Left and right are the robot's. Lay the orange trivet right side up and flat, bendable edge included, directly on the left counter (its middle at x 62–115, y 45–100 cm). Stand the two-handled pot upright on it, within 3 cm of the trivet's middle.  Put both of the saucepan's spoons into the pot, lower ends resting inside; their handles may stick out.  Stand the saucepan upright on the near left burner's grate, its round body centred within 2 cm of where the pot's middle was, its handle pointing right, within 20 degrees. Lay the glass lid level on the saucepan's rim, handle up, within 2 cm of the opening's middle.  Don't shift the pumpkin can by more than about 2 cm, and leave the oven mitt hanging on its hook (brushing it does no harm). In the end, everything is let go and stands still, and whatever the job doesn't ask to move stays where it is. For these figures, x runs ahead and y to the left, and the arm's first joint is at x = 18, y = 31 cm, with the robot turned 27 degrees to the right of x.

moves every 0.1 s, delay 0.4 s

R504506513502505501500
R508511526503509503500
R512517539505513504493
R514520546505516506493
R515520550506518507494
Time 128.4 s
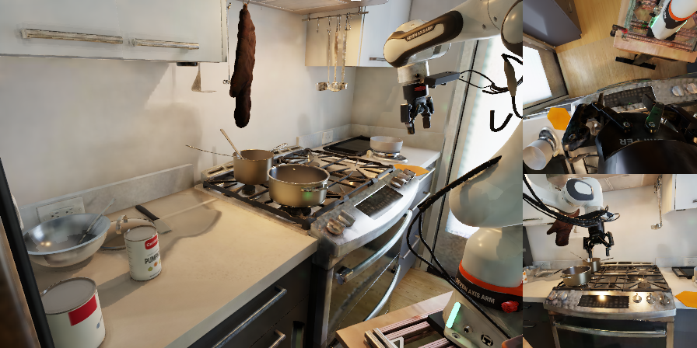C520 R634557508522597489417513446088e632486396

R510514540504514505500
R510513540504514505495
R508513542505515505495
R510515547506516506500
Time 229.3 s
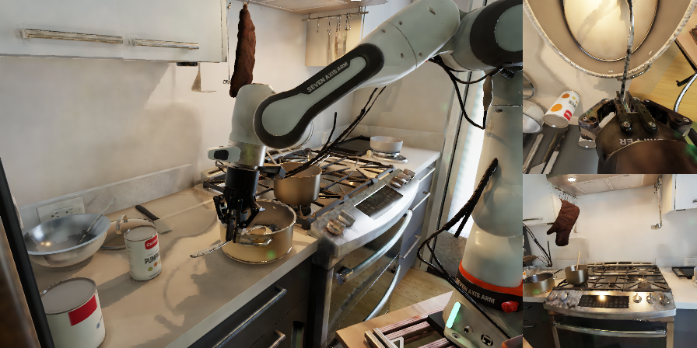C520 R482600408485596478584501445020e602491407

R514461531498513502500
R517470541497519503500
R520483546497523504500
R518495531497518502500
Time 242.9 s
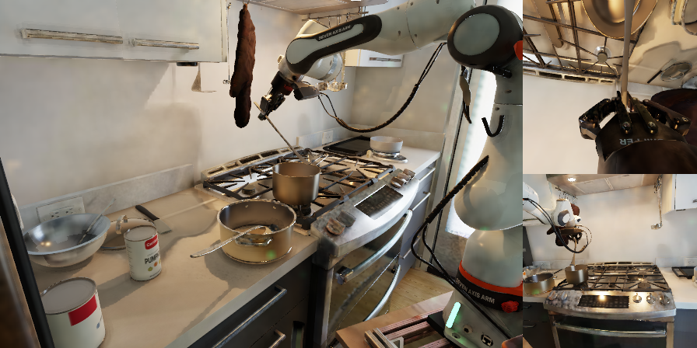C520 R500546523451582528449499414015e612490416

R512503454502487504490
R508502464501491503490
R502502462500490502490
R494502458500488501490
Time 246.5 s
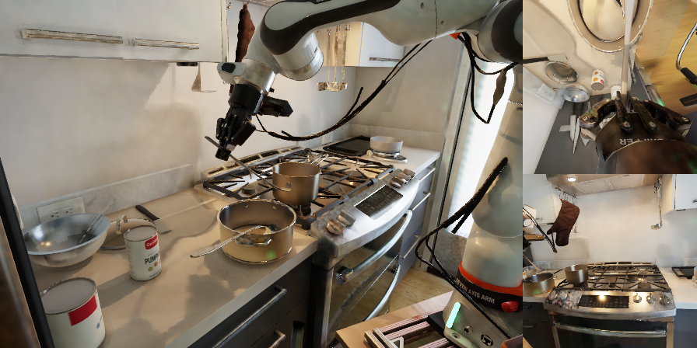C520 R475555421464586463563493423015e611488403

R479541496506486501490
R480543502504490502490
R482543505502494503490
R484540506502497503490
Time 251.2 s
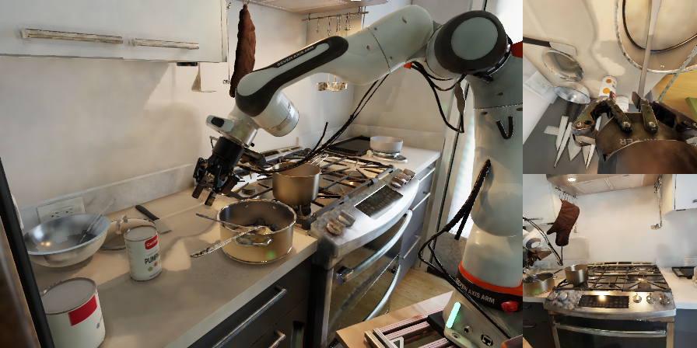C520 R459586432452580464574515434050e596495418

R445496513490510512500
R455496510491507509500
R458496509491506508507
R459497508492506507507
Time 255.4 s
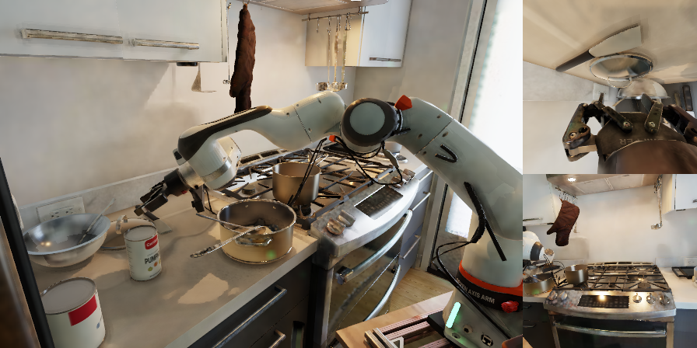C520 R405605460416552486517501401085e560538432

hold
hold
hold
hold
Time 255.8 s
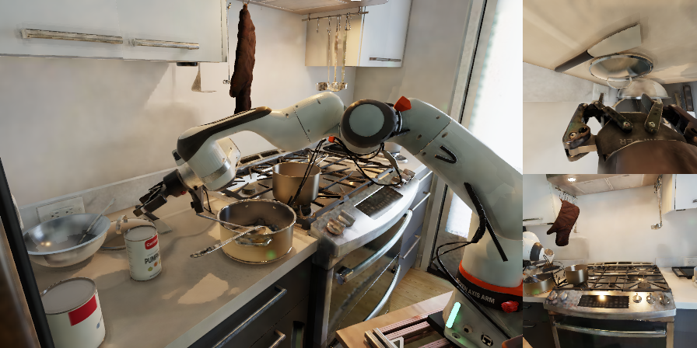C520 R404605460416552486517500401085e560538432

hold
hold
hold
hold
R493507498
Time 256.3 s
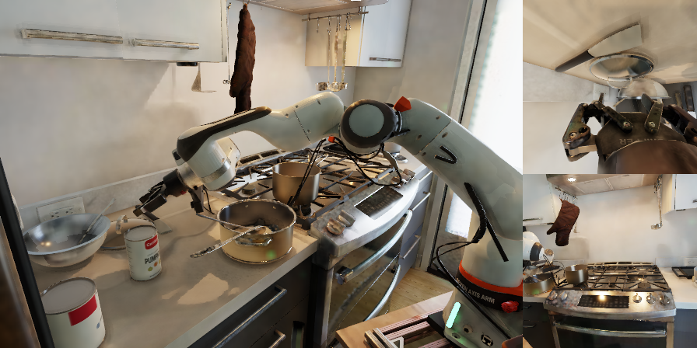C520 R404605460416552486516500401085e560538432

R485515497500501501500
R478522496
R473527496
R477522498
R478518500500502502500
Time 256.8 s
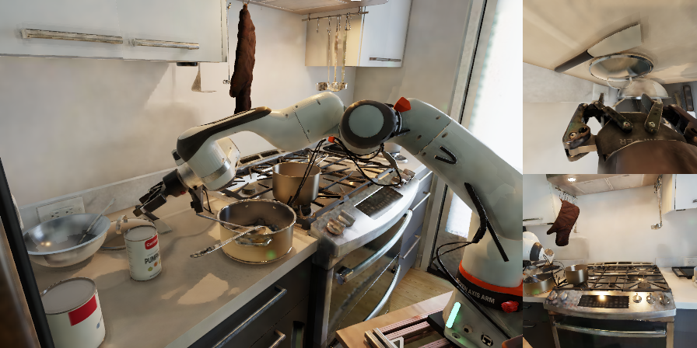C520 R404606459416552486517500401085e559540431

R479514502500502502500
R483509504
R485508504
R486508504
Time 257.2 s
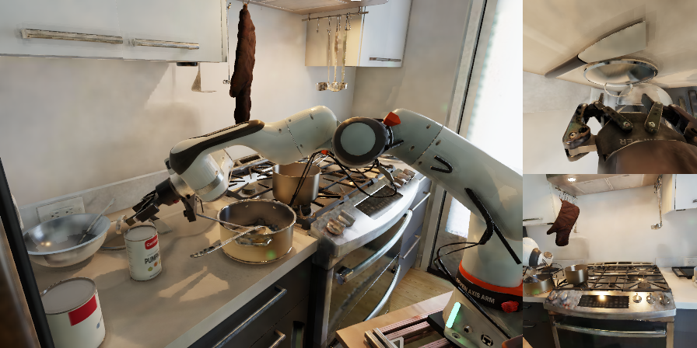C520 R398612457416553486516500401085e555548428

R487508504
R490507505
R491507505
R492507505
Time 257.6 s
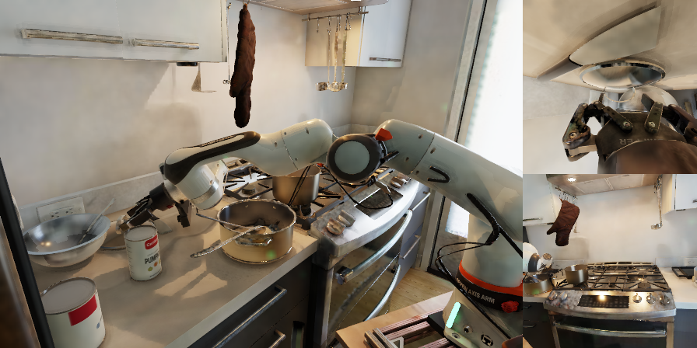C520 R394615456416553487516500401085e552556425

R492507505
R491508505
R493507505
R496506505e500533494
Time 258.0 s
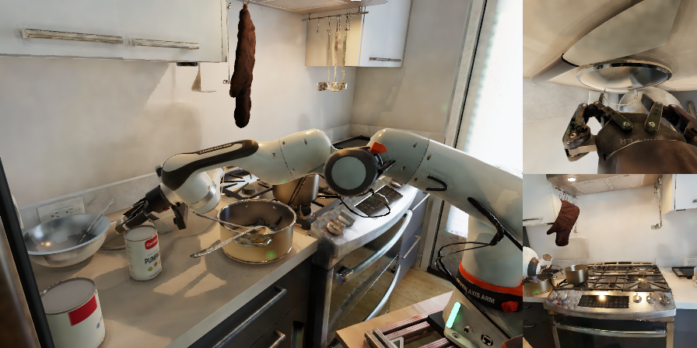C520 R391617456416552487516500401085e551563423

R498505506500502503500e501521497
R500502506499501502460
R500500507499501502460
R501501507499501502460
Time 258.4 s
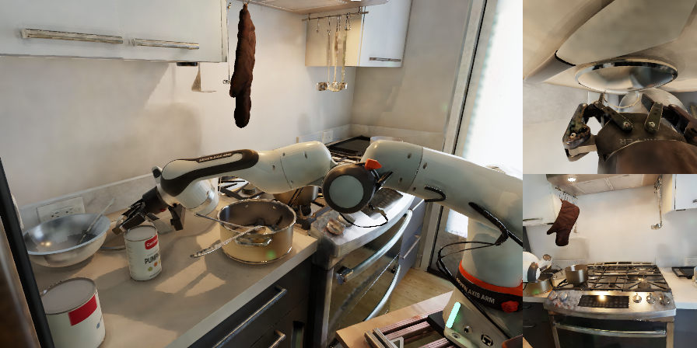C520 R389618456416553487516501401085e550571421

R501502507498501502460
R501502507498501502460
R501502507498501502460
R501502507
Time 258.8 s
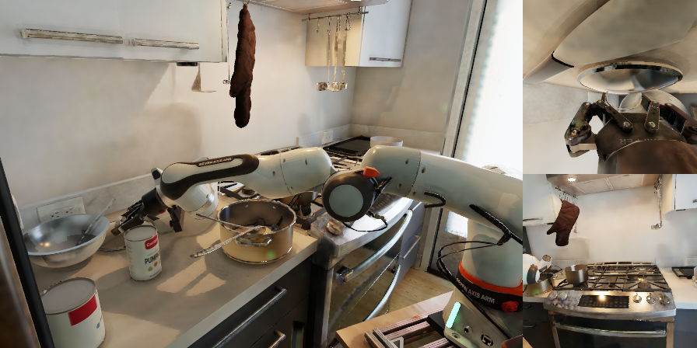C520 R389619455416552487516502401077e550575420

R501502507
R501502507
R501502506e501501502
R501502506e501500502
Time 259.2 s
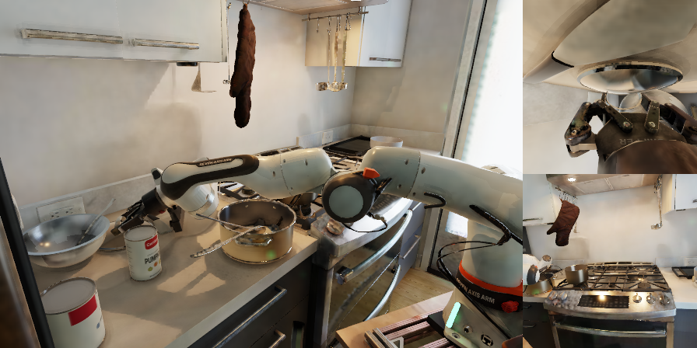C520 R389619455416552487516502401077e550575420

R502502507
R502502509
R502502509499503501490e501499502
R502502509499503501490
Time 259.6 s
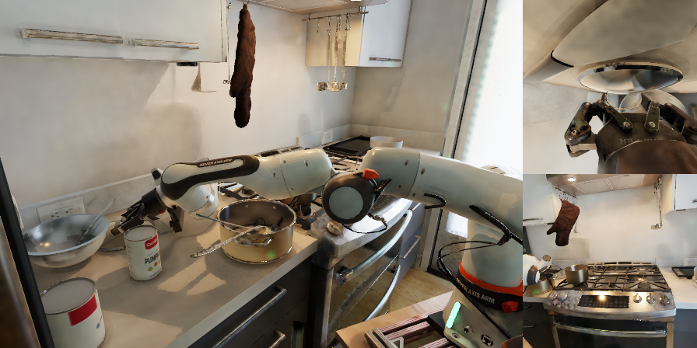C520 R389619455416552487517502401077e550576420

R502502509
R502502509
R502502509
R502502509
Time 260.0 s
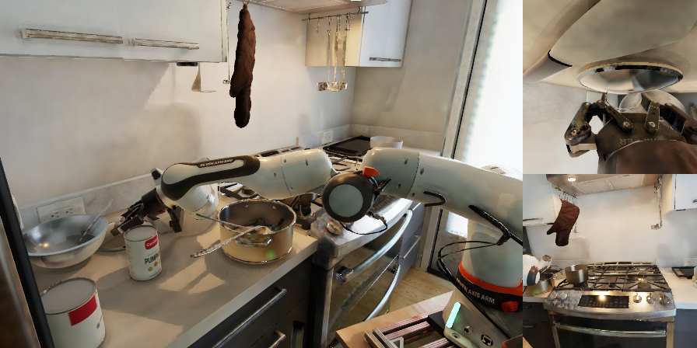C520 R388619455416552486517501401077e550576420

R502502509
R502502509
R502502509
R502502509
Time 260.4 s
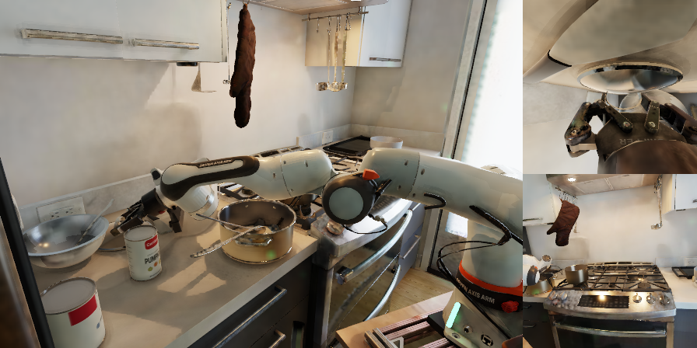C520 R388619455416552487516502401077e550576420

R502502509
R502502508
R502502507
R502502505
R502503504
R502503504
R502503504
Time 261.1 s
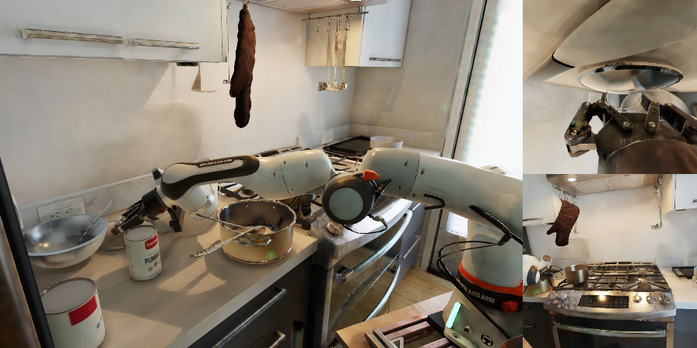C520 R389619456415551487515501401077e550576420

R504498505503500498490
R506493506505500495490
R510485507508500493490
R514477507509500491490
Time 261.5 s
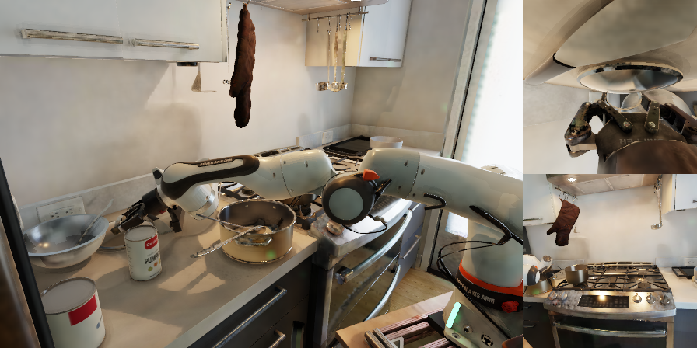C520 R389618456415551487515500401077e550576420

R522470509507500493490
R529465511504501495490
R537460512501500497490
R544458510499499498490
R550454505497497501490
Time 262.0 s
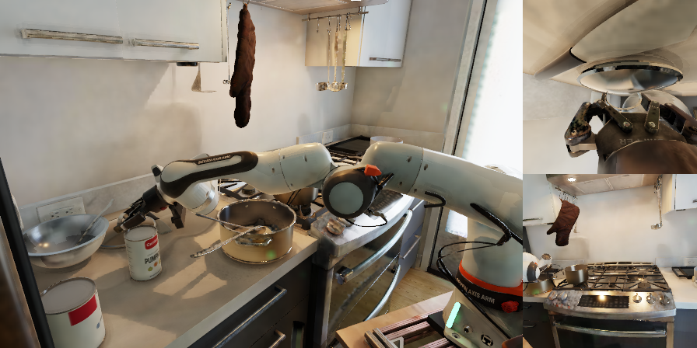C520 R390617459417555491515506401077e550569421

R554450500495496503490
R552452494495496504490
R548455490496495503490
R537467485499496501490
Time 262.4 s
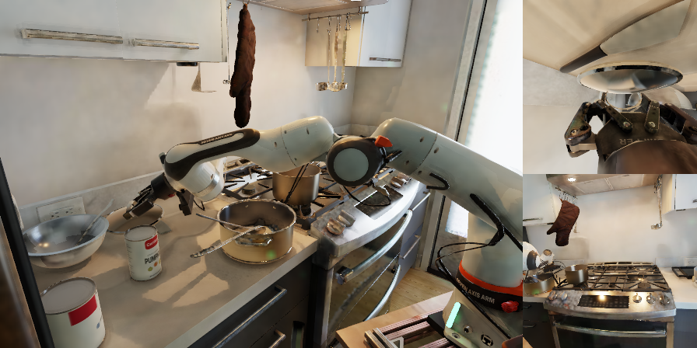C520 R396609466417556494512506401077e553552425

R526477481501496500490
R516485479502496500490
R510488480503497500490
R507487483503497500490
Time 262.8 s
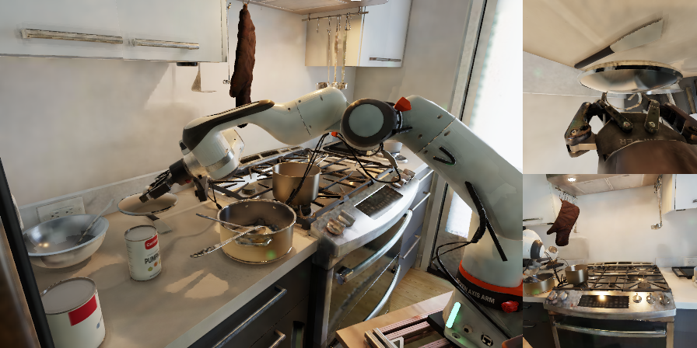C520 R407599471415551490511499401077e561536433

R506485487503497501490
R506482489503497501490
R505481489503498501490
R505481489503498501490
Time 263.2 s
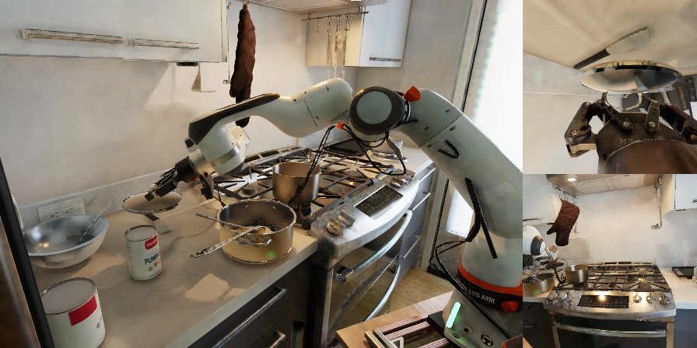C520 R411598469415551488513498401077e565531434

R505481489503498501490
R505482489502498501490
R505482489502498501490
R505482489502498501490
R505482489502498501490
R505482489502498501490
R505483490502498501490
R505488493
R504495496
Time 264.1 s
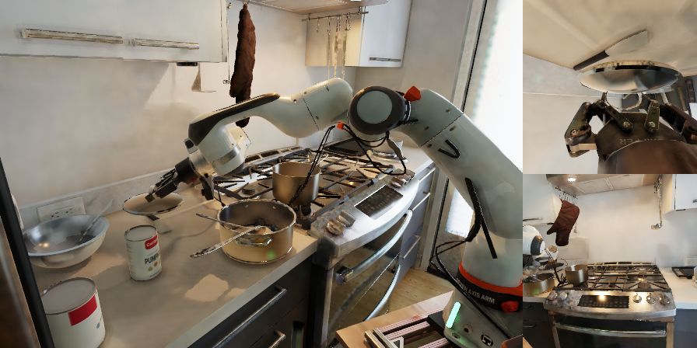C520 R411598469415552488513498401077e565530434

R503501499
R501503500
R500503501
hold
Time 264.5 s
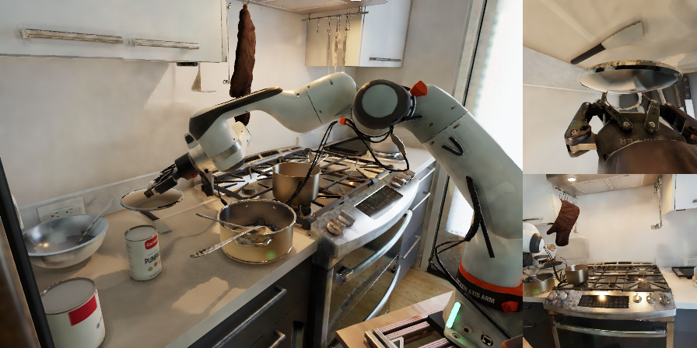C520 R412593466415551488514500401077e567527433

hold
hold
R511496499501502499490
R524492498502505498490
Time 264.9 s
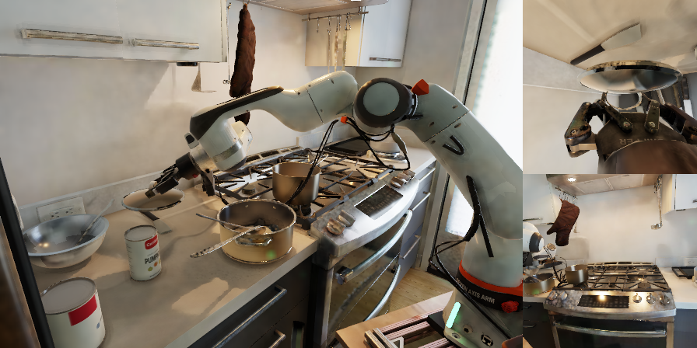C520 R413594466415552487515500401077e567527433

R537487495503507496490
R547483493503508495490
R553481491503509494490
R544485492502506495490
R546486495502505495490
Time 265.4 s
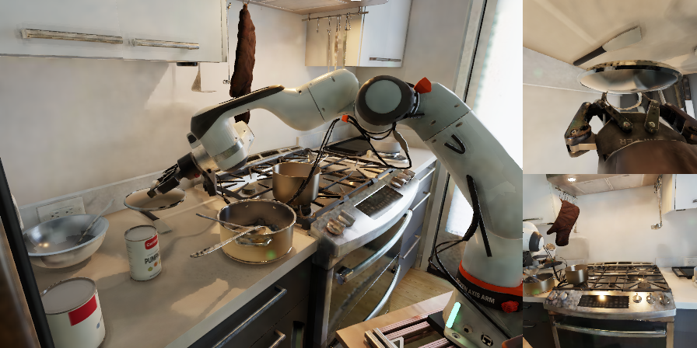C520 R415593467415552491511501401077e569524433

R547487498502505496490
R551486502502505497490
R542487501502504498490
R542484503502502499490
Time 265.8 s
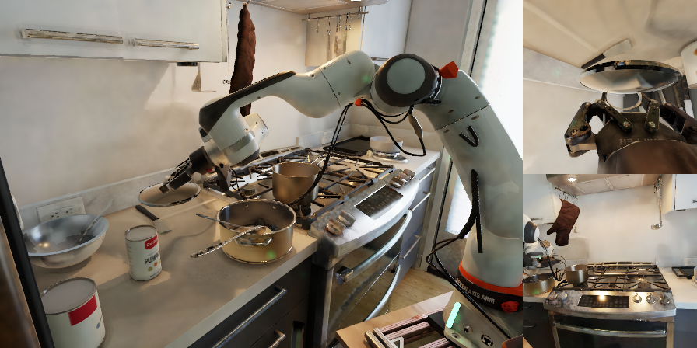C520 R426589465417555499503503400077e576513429

R542483505502502499490
R545481508
R537482507
R537481507501500502490
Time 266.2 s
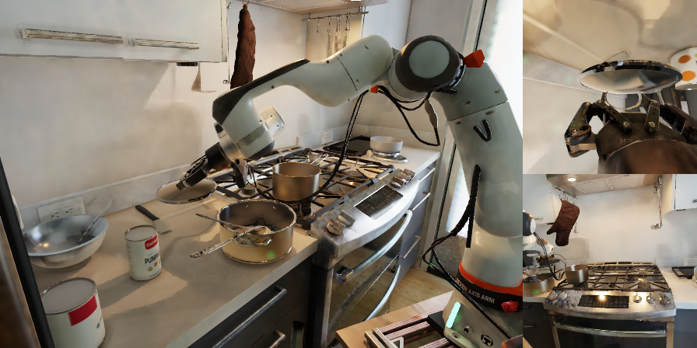C520 R439586466419558505498505400077e584505427

R537479506501499503490
R540478508501498504490
R531478507501498504490
R531477508501498504490
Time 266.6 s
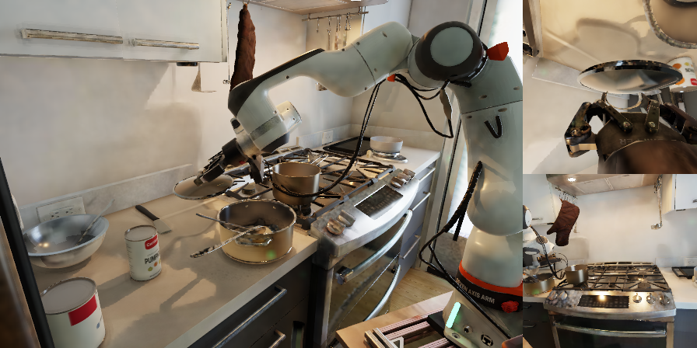C520 R452584469420559509494507400077e592499424

R531476507501497504490
R535475509500497505490
R539473513500497506490
R533474512500497506490
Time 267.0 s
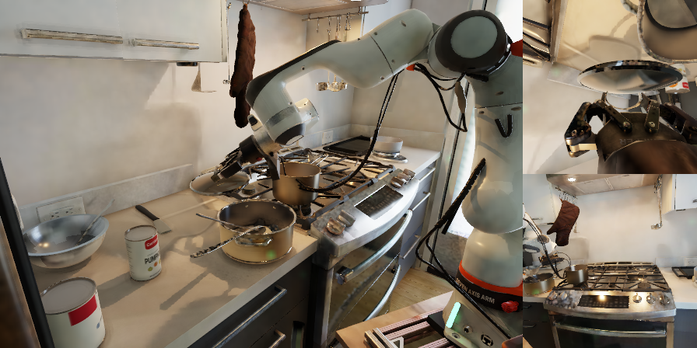C520 R464582472420559511494509401077e600494419

R533474513500497505490
R533474512500496505490
R536473513500496505490
R529475511500496505490
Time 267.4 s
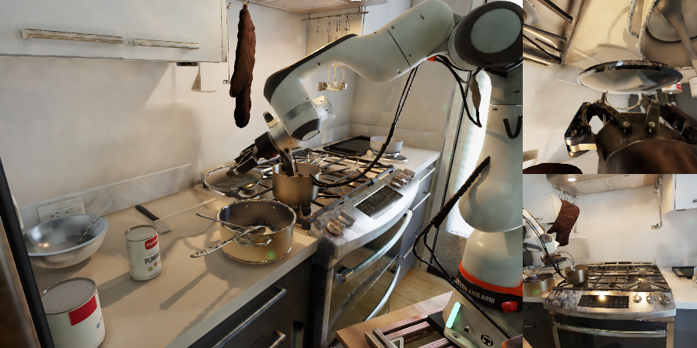C520 R475579475419557510494510401077e606490413

R530476513500495504490
R530477514500495504490
R533477517499494504490
R527478514499495503490
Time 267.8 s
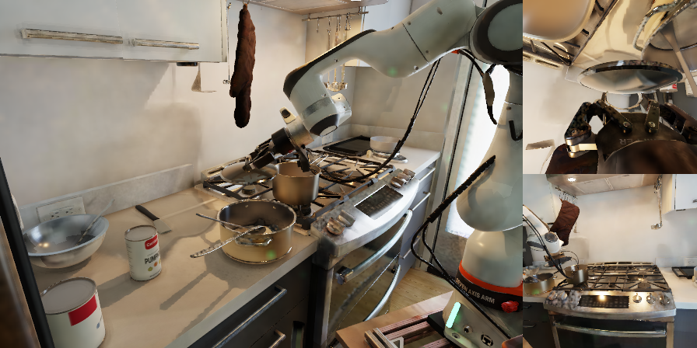C520 R486576480417555510495510401077e612488406

R528479517499494503490
R528480519498493503490
R530480522497492502490
R524482519497494502490
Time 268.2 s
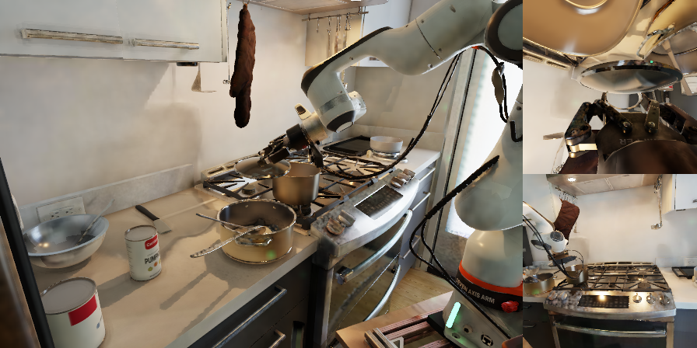C520 R497574486416553508497510401077e617487402

R525483523496494501490
R524484524495493501490
R526483528494492501490
R520483527494494501490
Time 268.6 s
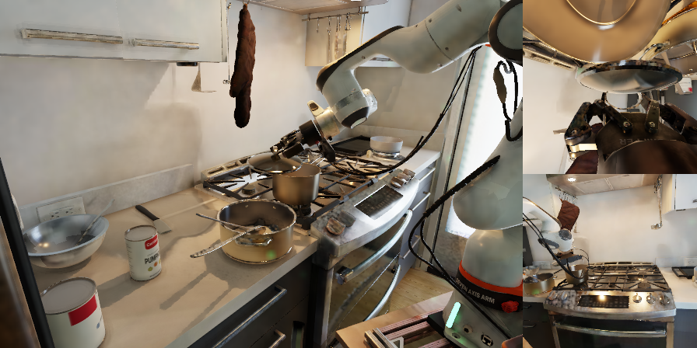C520 R507571492415552504501509400077e619486401

R517488529494494501490
R513494528494494500490
R510497527494494500490
R509498526494495500490
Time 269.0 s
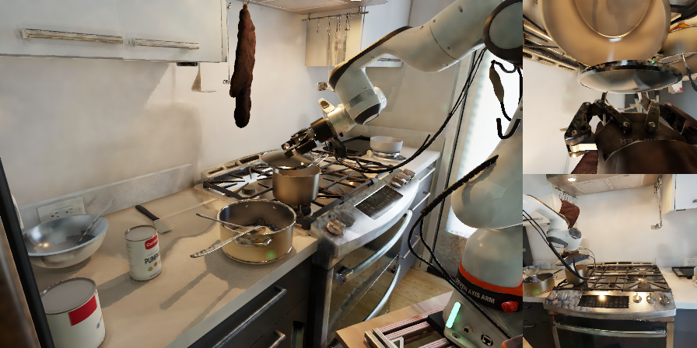C520 R517570498414552499506507400077e621486402

R505497523494496500490
R501500518495496500490
R497501513496497500490
R494503510497497500490
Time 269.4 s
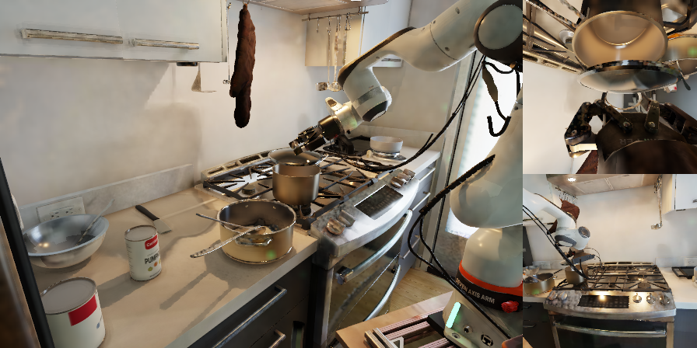C520 R524570503414552494510505401077e621486406

R494503508498497500490
R494503508498497500490
R494503508499497500490
R494502508499497501490
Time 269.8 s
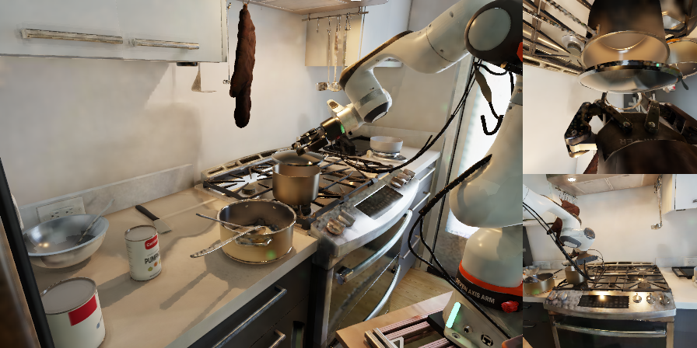C520 R526572506415551492510502401077e621487410

R494499509
R494497509
R494495509
R494493509
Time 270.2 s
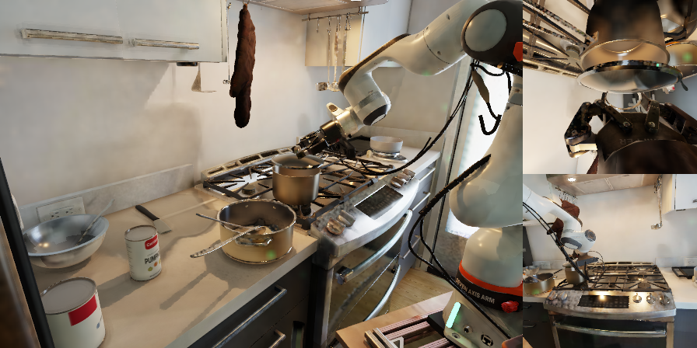C520 R526575506415552491511501401077e620487412

R494493509
R495493508
R496496506
R497498503
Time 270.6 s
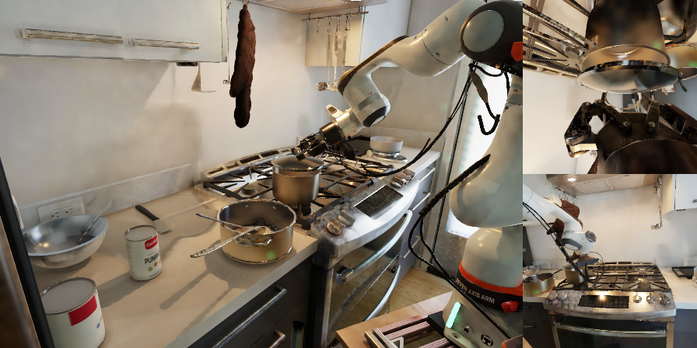C520 R526576506415552491512501401077e620488413

R498499501
R498498501
R498498501
R498498501
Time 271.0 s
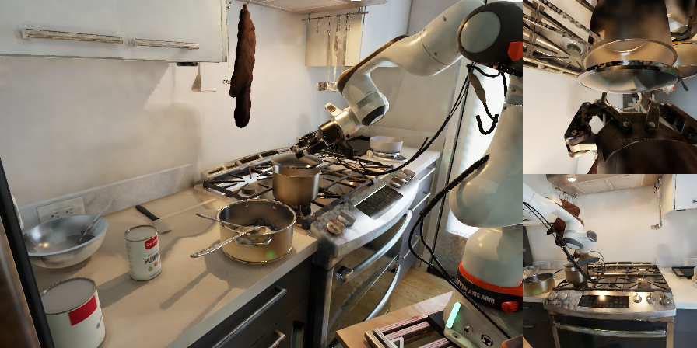C520 R525575508414551490512502401077e620488414

R498498501
R498498501
R498499501
hold
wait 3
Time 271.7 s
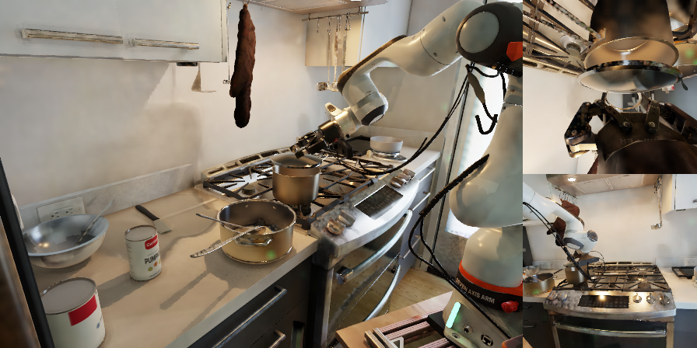C520 R525575508414550490513502401077e620488415

hold
hold
hold
hold
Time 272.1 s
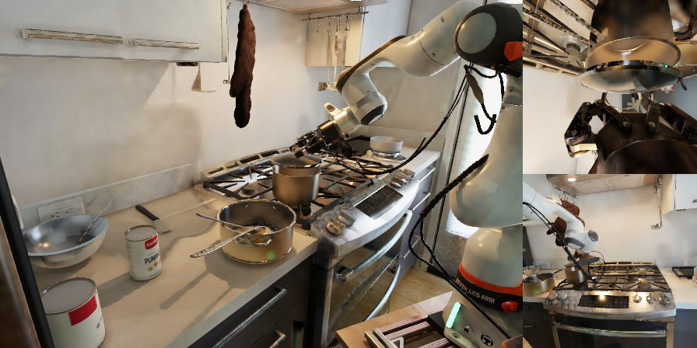C520 R525575509414551489514501401077e620488416

R502502499
R502505497
R502506497
R502509496
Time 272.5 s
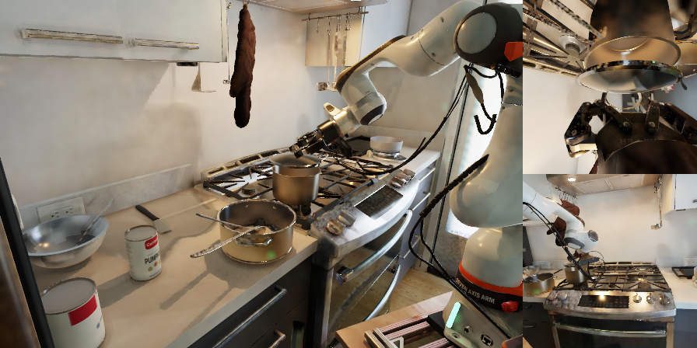C520 R525575509415551489513500401077e620488416

R502512495
R502512494
R502513495
R502513495
R502512496
R502513497
R502513498
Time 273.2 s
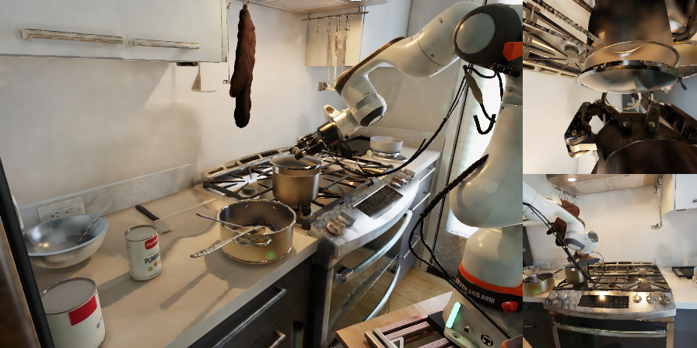C520 R525577508415551488514499401077e619488417

R502513499503501501490
R501513500503501501490
R501513500503501501490
R500513501503502501490
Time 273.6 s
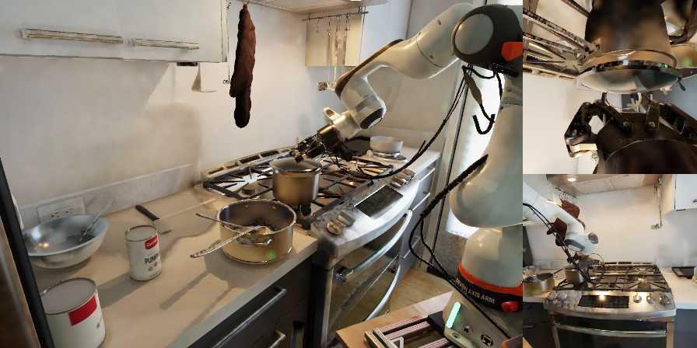C520 R525579507415551487514498401077e619489417

R500515500503502501490
R500518500502502501490
R501519500
R501522499
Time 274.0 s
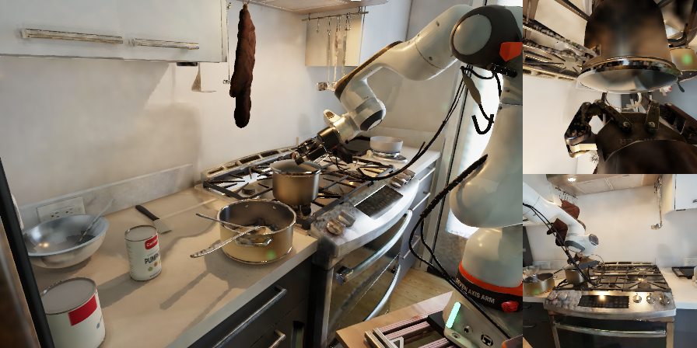C520 R525581507415551486515498401077e619489418

R501525499
R502526499
R502524499
R503523499
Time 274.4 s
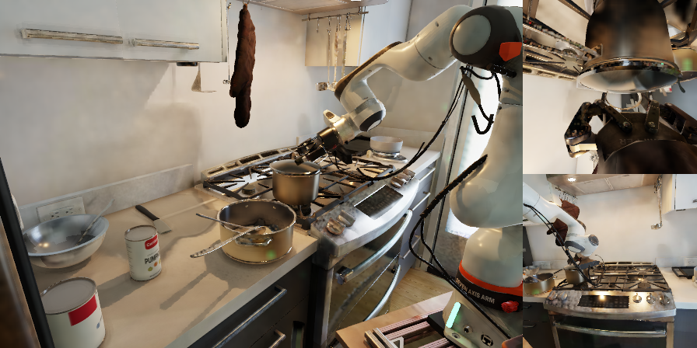C520 R525581507415551487515499401077e619489418

R500500500500500500490
hold
hold
hold
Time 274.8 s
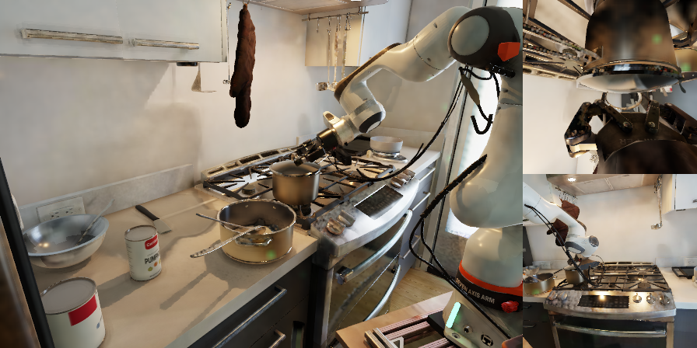C520 R525582508414550487514499401077e619489419

R501501499
R502502498
R503503498
R504504497
R504506497
R504507496
R503509496
R503511496
R503511496
R503511496
R503511496
R503511496
R503511496
R503511496
R503511496
R503511496
R502507497501500499514
R502503498501500499512
R503503498501500499512
R503501499501500499506
R511490502
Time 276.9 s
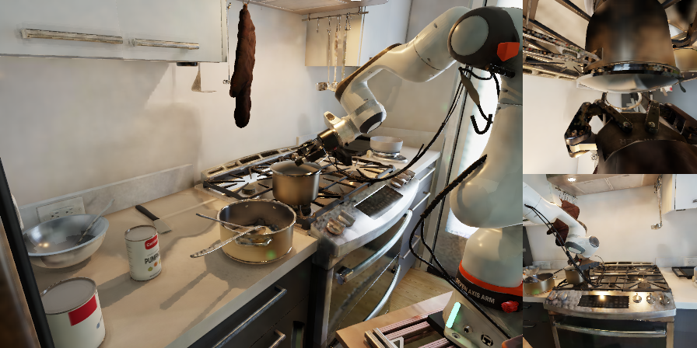C520 R525582508414549487514499401077e619489419

R520481504
R535464505
R546447505
R545431501
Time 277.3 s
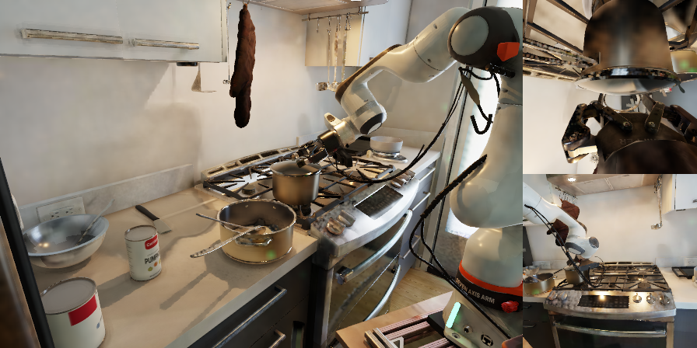C520 R525583507414550487514499401088e619489419

R540420497
R528426494
R520436493
R512459494
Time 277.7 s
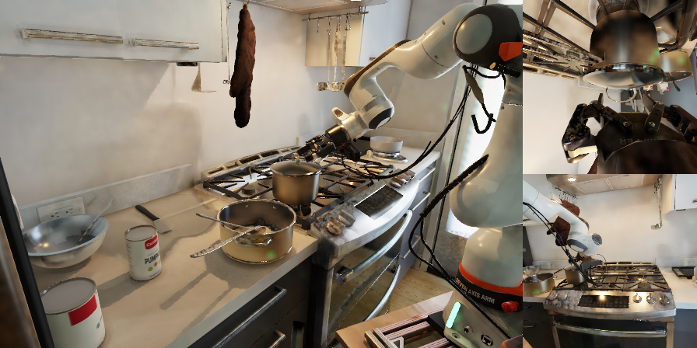C520 R534576509414549487515500401088e621488415

R507478497
R505490500
R504496501
R504496502
